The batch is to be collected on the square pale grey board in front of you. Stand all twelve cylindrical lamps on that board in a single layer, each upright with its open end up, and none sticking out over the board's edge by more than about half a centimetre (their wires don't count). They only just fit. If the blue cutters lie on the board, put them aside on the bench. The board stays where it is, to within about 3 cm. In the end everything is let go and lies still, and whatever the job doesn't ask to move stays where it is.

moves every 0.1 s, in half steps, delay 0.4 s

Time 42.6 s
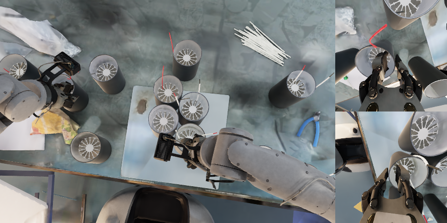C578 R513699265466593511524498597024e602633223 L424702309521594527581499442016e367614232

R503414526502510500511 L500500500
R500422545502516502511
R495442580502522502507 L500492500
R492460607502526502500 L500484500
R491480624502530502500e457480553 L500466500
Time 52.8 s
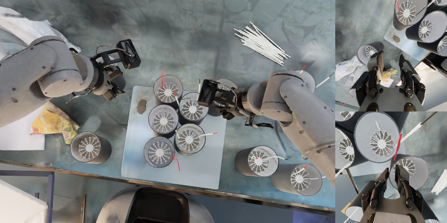C578 R538698300458590514530498596016e603631224 L463681312531594517550499413040e383618252

R498496502 L491516506498486500500
R498496502 L496508501
L496504499
L496504499
L496504499
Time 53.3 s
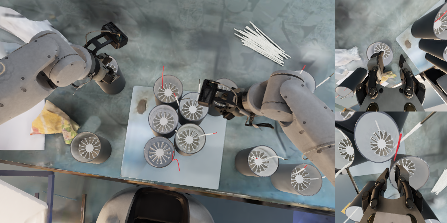C578 R538698300458590515530498595016e603631224 L457688324525594525572499431040e385621253

L496504499
L496504499
L496504499
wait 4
R499506492 L500518500
R499512484 L500536502
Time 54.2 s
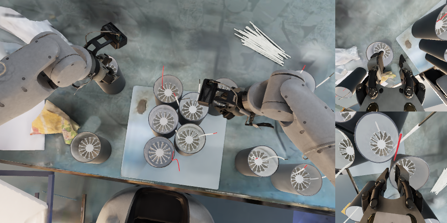C578 R538697300458590515530498595016e603631224 L457689323524594524573499431040e385621253

R501516485 L502554498
R504516491 L502562498
R503512495498500498507 L501552496498500500488
R504510497 L501538496498500500488
R504508497498500498514 L504518497500502500464
R504506497500500498514 L504508497500502500471
R504490497500500498510 L502502500500500500484
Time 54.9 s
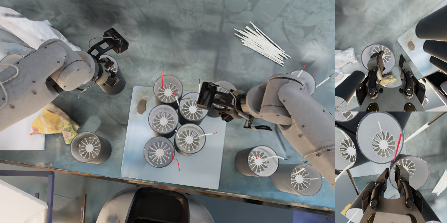C578 R538698299457589515530498596016e603631223 L456699324524594525573499431038e387624253

R505478495 L500502500500500500484
R510446498500504498500 L500500500500500500484
R512424498497508496500
R530420507499520496510
R548432515501530496510 L502498500
